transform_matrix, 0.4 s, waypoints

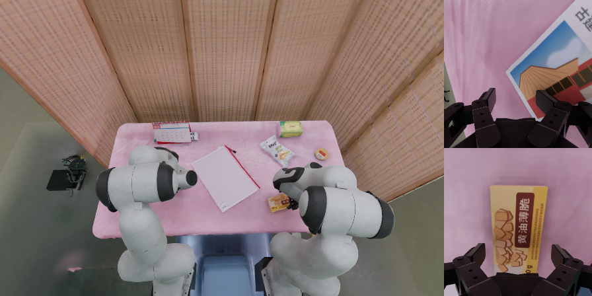R 339 -297 53, -7 19 -98, -95 -32 0, 85. L 406 366 29, 18 61 -77, -22 -74 -64, 57. Camera -92 34 1256, 52 0 -85, 2 -100 1
right matrix: 0.309 -0.949 -0.067 0.339 -0.929 -0.316 0.192 -0.297 -0.203 0.002 -0.979 0.053; gripper: 0.085
left matrix: 0.958 -0.223 0.182 0.406 -0.287 -0.738 0.611 0.366 -0.002 -0.637 -0.771 0.029; gripper: 0.057

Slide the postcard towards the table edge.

right matrix: 0.309 -0.949 -0.067 0.339 -0.929 -0.316 0.192 -0.297 -0.203 0.002 -0.979 0.054
left matrix: 0.989 -0.116 0.092 0.420 -0.148 -0.762 0.630 0.352 -0.002 -0.637 -0.771 0.048
